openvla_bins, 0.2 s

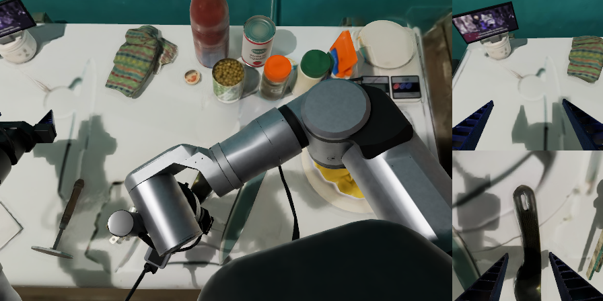R -86 140 763, 0 29 96, -90 -42 12, 61. L -413 -75 710, -5 -62 79, 100 -3 4, 103. Camera 788, 0 -29 -96

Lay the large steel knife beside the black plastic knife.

128 129 130 128 128 129 52 128 128 128 128 128 128 255
